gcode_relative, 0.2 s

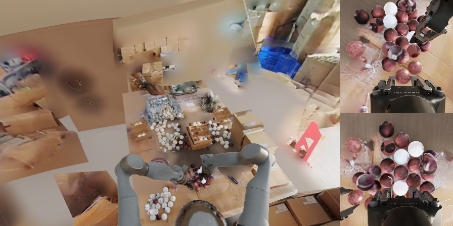R 448 -206 36, 0 0 -100, 21 -98 0, 41. L 401 -99 34, 0 -41 -91, -72 -63 28, 36. Camera -51 68 1310, 70 -4 -71, -8 -100 -2

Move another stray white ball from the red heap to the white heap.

T1 G91 G1 X0.5 Y0.4 Z-4.4 A0.0 B0.0 C0.0 S40.8
T2 G91 G1 X-0.4 Y-0.6 Z-4.1 A0.0 B0.0 C0.0 S25.2
